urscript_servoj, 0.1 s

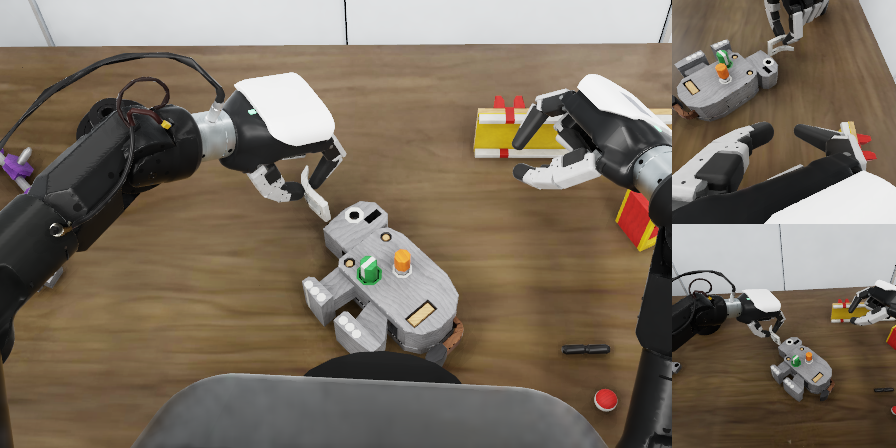R joints -31 -4 -17 -2 -53 11 62, 527 -148 119, 8 79 -61, 100 -4 7, 20, tips -5 122 181, -4 161 177, -14 122 115, -33 124 111, -52 127 109. L joints -48 28 -55 35 28 -26 -16, 539 77 55, -11 -15 -98, 53 -84 7, 8, tips 9 130 174, 7 157 173, 17 123 114, 36 124 110, 55 127 108. Camera -5 -6 864, 52 5 -85, 0 -100 -6
servoj([-0.5421, -0.0624, -0.3034, -0.0333, -0.9198, 0.1867, 1.0821]) # right
rq_move(206) # right
set_thumb([-0.005, 0.122, 0.181]) # right
set_index([-0.004, 0.161, 0.177]) # right
set_middle([-0.014, 0.122, 0.115]) # right
set_ring([-0.033, 0.124, 0.111]) # right
set_little([-0.052, 0.127, 0.109]) # right
servoj([-0.8389, 0.4850, -0.9559, 0.6029, 0.4800, -0.4496, -0.2775]) # left
rq_move(237) # left
set_thumb([0.009, 0.130, 0.174]) # left
set_index([0.007, 0.157, 0.173]) # left
set_middle([0.017, 0.123, 0.114]) # left
set_ring([0.036, 0.124, 0.110]) # left
set_little([0.055, 0.127, 0.108]) # left

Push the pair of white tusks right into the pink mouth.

rq_move(190) # right
set_thumb([-0.005, 0.123, 0.181]) # right
servoj([-0.8464, 0.4869, -1.0273, 0.6332, 0.4817, -0.4467, -0.2342]) # left
rq_move(255) # left
set_thumb([0.009, 0.130, 0.175]) # left
